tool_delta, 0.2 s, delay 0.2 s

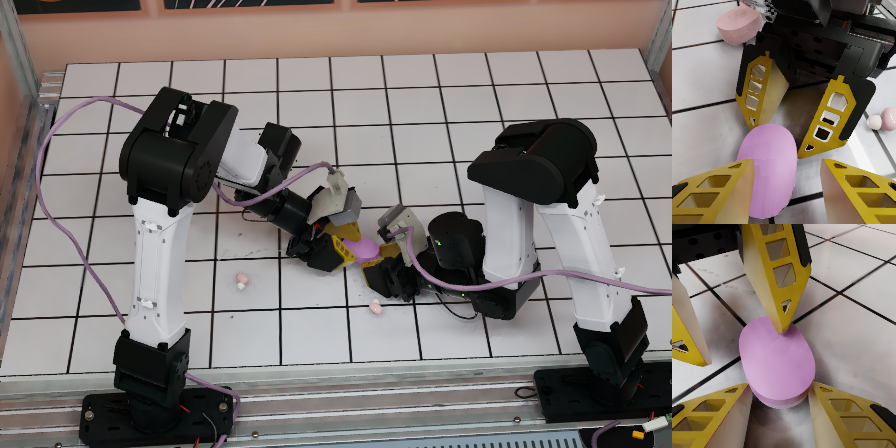R 65 1113 937, -73 41 55, 61 1 80, 36. L 25 1085 939, 82 56 -13, -17 3 -98, 35. Camera 1124, 0 74 67, 100 0 0

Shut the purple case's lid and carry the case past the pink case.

R500500500500500500493 L506502487503498500501
